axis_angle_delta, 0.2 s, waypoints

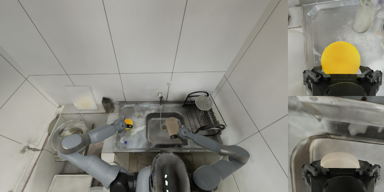R 396 -213 -29, 24 4 -97, -12 99 1, 101. L 497 273 41, 43 -7 -90, -17 -98 0, 101. Camera -55 77 1184, 63 2 -77, 0 -100 -2

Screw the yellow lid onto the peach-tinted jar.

right position: 0.4 0.7 3.6; rotation: -0.28 -0.90 0.33 1.5; gripper: 8.8
left position: -0.1 0.1 1.5; rotation: -0.87 -0.23 -0.42 0.3; gripper: 8.9
